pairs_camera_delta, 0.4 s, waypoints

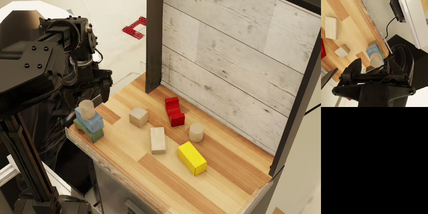R -139 -17 771, -1 68 73, -95 21 -21, 51. Camera 677, 0 -67 -74

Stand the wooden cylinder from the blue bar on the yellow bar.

position x=-8 y=-4 z=+7 rotation rx=+1.0 ry=+0.4 rz=-0.5 grip=+1
